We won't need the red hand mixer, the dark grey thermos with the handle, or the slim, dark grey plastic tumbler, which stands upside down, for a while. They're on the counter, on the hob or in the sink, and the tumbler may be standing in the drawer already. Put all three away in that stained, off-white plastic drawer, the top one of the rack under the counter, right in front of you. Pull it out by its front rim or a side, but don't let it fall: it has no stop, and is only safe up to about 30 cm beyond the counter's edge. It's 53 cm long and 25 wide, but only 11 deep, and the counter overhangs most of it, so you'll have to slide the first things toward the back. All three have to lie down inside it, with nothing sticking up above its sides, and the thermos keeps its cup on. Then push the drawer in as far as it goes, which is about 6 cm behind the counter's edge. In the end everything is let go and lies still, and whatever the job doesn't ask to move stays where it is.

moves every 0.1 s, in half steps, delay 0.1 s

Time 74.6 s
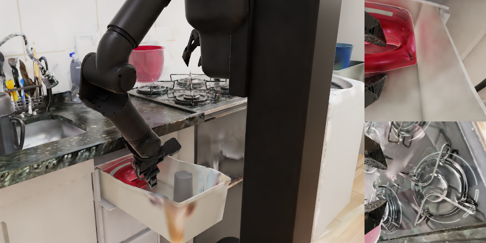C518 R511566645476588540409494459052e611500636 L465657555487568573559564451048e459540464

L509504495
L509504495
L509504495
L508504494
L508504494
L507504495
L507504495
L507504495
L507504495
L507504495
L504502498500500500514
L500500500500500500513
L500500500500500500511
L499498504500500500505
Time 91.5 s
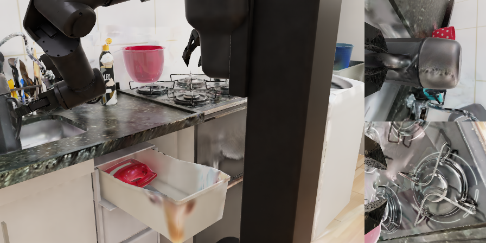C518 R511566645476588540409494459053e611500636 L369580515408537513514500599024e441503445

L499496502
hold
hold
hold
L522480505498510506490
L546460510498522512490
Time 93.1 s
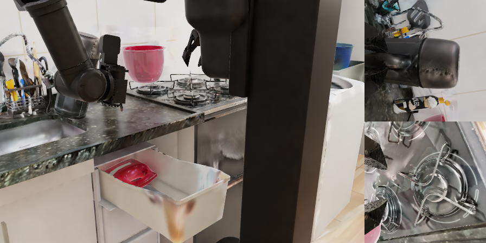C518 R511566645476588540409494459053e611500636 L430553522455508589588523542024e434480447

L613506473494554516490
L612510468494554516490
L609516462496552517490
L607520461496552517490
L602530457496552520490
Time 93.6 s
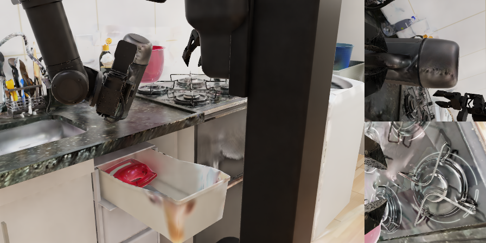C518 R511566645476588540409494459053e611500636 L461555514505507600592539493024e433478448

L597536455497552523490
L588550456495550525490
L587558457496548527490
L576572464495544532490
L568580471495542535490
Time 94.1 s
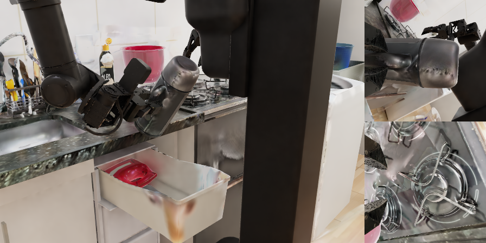C518 R511566645476588540409494459053e611500636 L488572500551522583561559447024e434480447

L552590484495538540490
L542596496494534542490
L524596515497528544490
L513592529500526547490
L496584546502522551490
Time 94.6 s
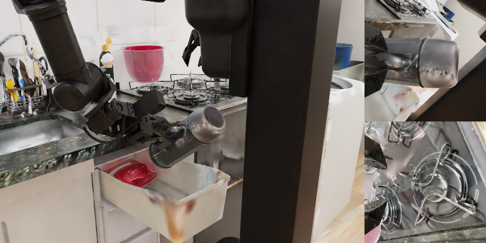C518 R511566645476588540409494459053e611500636 L494596499560548564516571432024e436484445

L487574557505518551490
L483564561511516550490
L485560563512516551490
L495566556513516547490
L507572548514514543490
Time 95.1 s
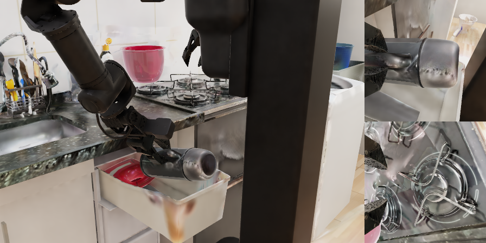C518 R511566645476588540409494459053e611500636 L489616512542570558466571439024e441494442

L524590528510510535490
L540602512507506526490
L534584502503502513490
L516558503e549552497
L495530512e527530499
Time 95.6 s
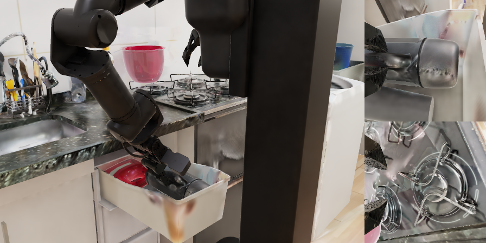C518 R511566645476588540409494459053e611500636 L494638515531575559446565446024e453512439

L492512516
L497502513
L502498510
L508498506
L509496505
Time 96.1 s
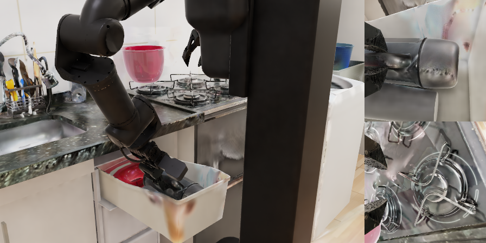C518 R511566645476588540409494459053e611500636 L492640516530575559447565446024e456515439

L509496505
L507496504
L507498504
L505498504
hold
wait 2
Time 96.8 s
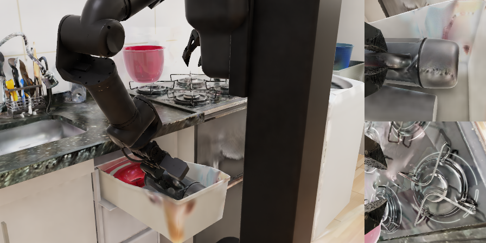C518 R511566645476588540409494459053e611500636 L492639517530574560447565446024e456515439

hold
L500500500500500500516
L500500500500500500516
L501500498500500500513
L498504496499500502506
L498504496
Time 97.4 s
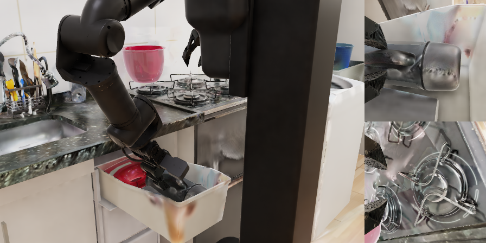C518 R511566645476588540409494459053e611500636 L493639518530573561448566446038e456515439

L499504494
L500502497
hold
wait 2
L493480484
L484460469
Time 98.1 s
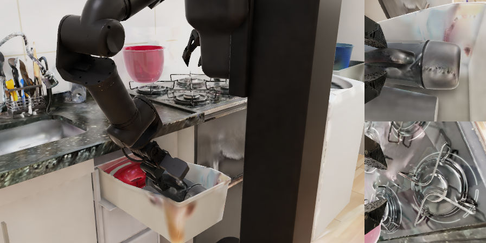C518 R511566645476588540409494459053e611500636 L492638517530574560448566446038e455514439

L497456479500500500462
L513458500500500500462
L524460518501500498472
L529466524500500500491
L528492526
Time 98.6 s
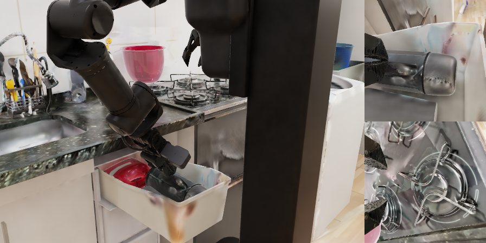C518 R511566645476588540409494459053e611500636 L494628517529574560447565445000e452508438

L525516523
L510532510
L494534501
L478524482
L469516472
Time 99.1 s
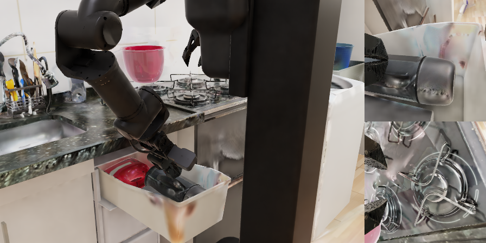C518 R511566645476588540409494459053e611500636 L497634518530574560448566446000e455512438

L464516468
L464516471
L468516473
L468518476
L471518479
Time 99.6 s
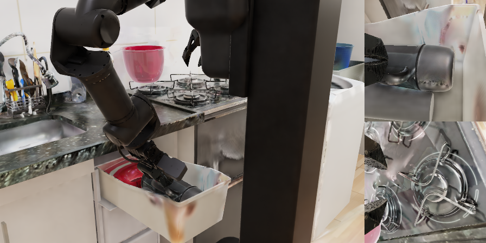C518 R511566645476588540409494459053e611500636 L490638510530574560448566446000e454511438

L473516483
L485508493
L492502501
L497500503
L497500503
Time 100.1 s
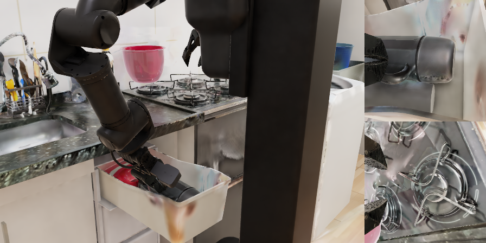C518 R511566645476588540409494459053e611500636 L487640508530574560447565445000e454511438

L497498503
L497498503
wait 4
L495466488
L488432477
L503412477499490489540
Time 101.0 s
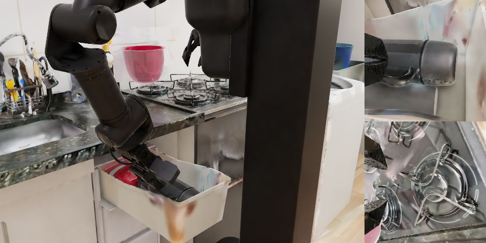C518 R511566645476588540409494459053e611500636 L484633507529574561447565446000e451506438

L524404486498478477540
L545416498498468467540
L559432504499460460540
L560452503499456457540
L555468496499456457540
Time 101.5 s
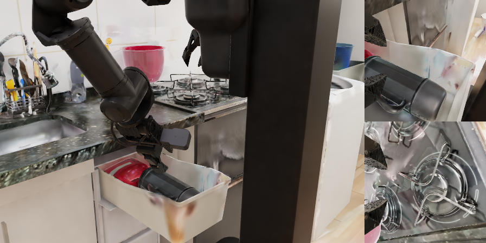C518 R511566645476588540409494459053e611500636 L493613508529565570488575435062e444495439

L550482489500456459532
L550488484500456459520
L546496476497454459510
L546500473498452462500
L545502470496452463500
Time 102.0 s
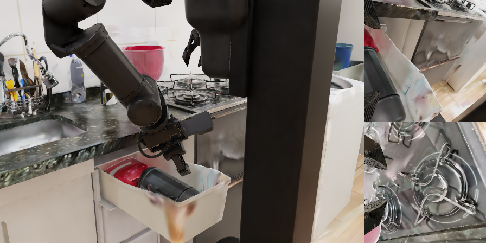C518 R511566645476588540409494459053e611500636 L503610505518555581543570443096e452499435

L545502467496452463500
L542500465498452465500
L543502463497450466500
L542502462494450466500e570514475
L542500462494450466500e572510476
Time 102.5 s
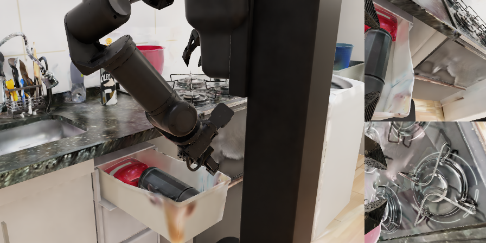C518 R511566645476588540409494459053e611500636 L512610498497554584583549472096e465505430

L536502460494448469500
L539502459494448469500
L539504459494446469500
L539504459493446471500
L539508462494448472500
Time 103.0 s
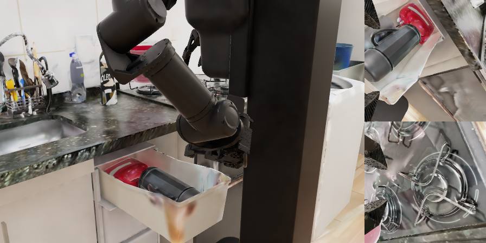C518 R511566645476588540409494459053e611500636 L519610488472562573596524517096e483508426

L539510462494448472500
L536522462493446474500
L535528467493446474500
L528560476496448476500
L522588482498450477500e598544539
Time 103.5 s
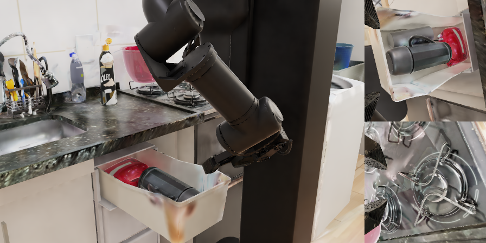C518 R511566645476588540409494459053e611500636 L526618479457574552579503561096e501513429

L504598501499472489500e578550546
L490594512498490499500
L479590516
L481584523
L477550525
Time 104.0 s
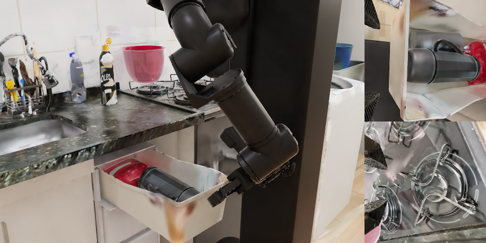C518 R511566645476588540409494459053e611500636 L525642481454577545570500572096e513524438

L474518528
L476502527
L476500527
L469500531
L460498542
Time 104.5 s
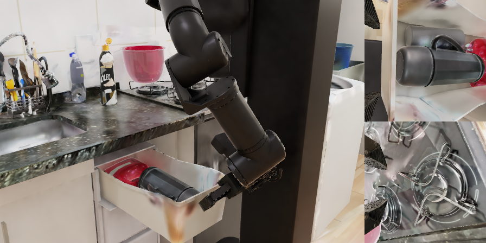C518 R511566645476588540409494459053e611500636 L519644487455578544570501571096e510527439

L450496555e479494488
L443496559e479494491
L440494560
L443496557
L442496558
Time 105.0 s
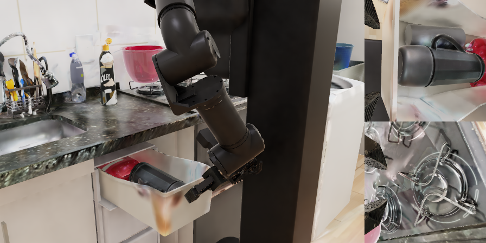C518 R511566645476588540409494459053e611500636 L507644500455578544570500571096e503526437

L439496561
L447496552
L456496544
L474496525e500500500
L486496514e506498499
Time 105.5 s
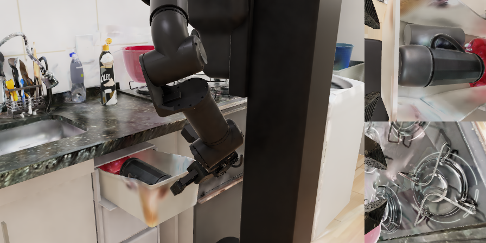C518 R511566645476588540409494459053e611500636 L498644508455577545570500571096e499527437

L495498506
L498498506
L498498506
L498498506
L496498505
L497498503
L497498503
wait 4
L494500508
L486500514
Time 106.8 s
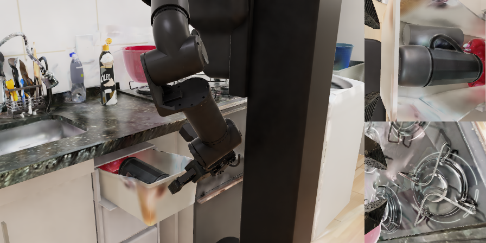C518 R511566645476588540409494459053e611500636 L498644509454577545570500571096e499527437

L478500521
L474500522
L474500522
L474500522
L475500521
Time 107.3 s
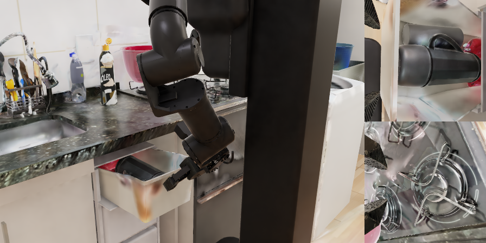C518 R511566645476588540409494459053e611500636 L492644515454577545570500572096e497528438

L474500522
L476502519
L479502519
L487500510
L495500503
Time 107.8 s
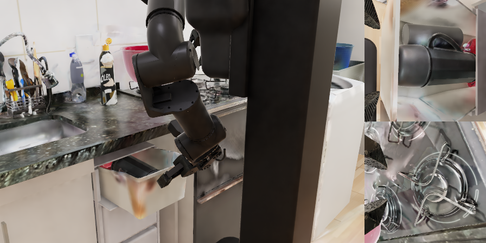C518 R511566645476588540409494459053e611500636 L488644519454577545570500572096e495529439

hold
hold
hold
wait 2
L484502513505502507500
L470500527511502512500
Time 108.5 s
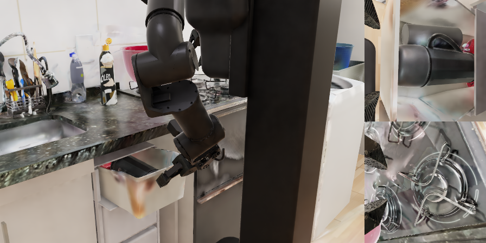C518 R511566645476588540409494459053e611500636 L487644519453575546570501571096e495531440

L456498547517500517500
L446498556520500519500
L442498558520498519500
L440500557520498519500e523538547
L444500555517500517500
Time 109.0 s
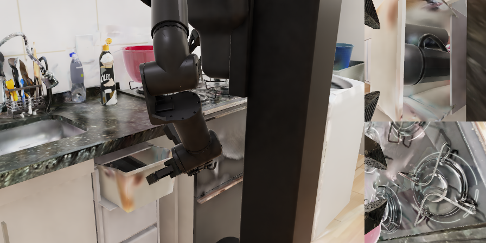C518 R511566645476588540409494459053e611500636 L475643533442558558571499571096e498538448

L447502549513498516500
L448500548511498515500
L449500549513498513500
L458500538509500508500
L471500528
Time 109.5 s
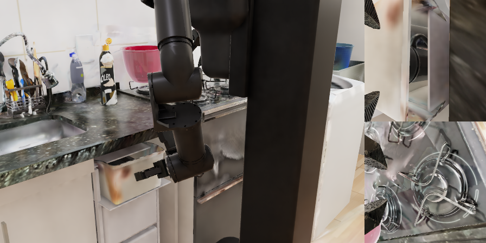C518 R511566645476588540409494459053e611500636 L463643544436544563570500571096e500545459

L482500519
L483500517
L484500516
L484500516
L487498513
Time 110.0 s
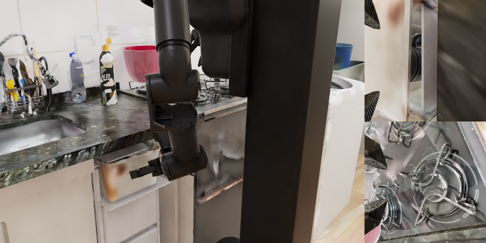C518 R511566645476588540409494459053e611500636 L460644547437545563570500571096e498547461

L487494513
L487492513
L489492514
L489492514
L487492513
L487492513
L489492514
L489492514
L487492513
L487492513
L489492514
L489492514
L500490497
L513490485500500500500
L543490448495500496500
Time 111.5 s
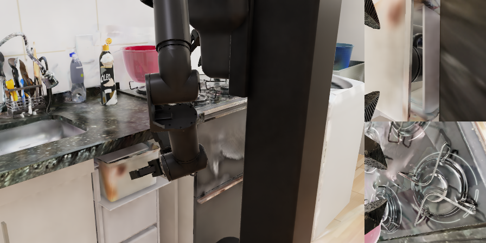C518 R511566645476588540409494459053e611500636 L460643547436544563570500571096e499545459

L574500413492500491500
L590508400489502488500
L584504411490502490500
L561502436494500492500e531474471
L544506456494500495500e527482483
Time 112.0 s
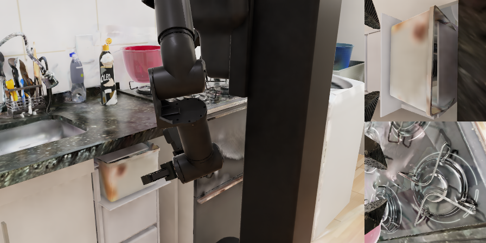C518 R511566645476588540409494459053e611500636 L475642528439551561571500571096e502540451

L523504478
L513504487
L509504492
L511504493
L511504493
L511504493
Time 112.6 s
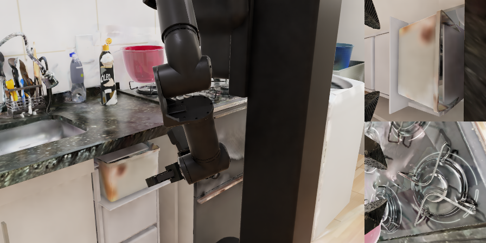C518 R511566645476588540409494459053e611500636 L477642526439552560570500571096e505538449

L508504496
L505502497
L504502498
hold
hold
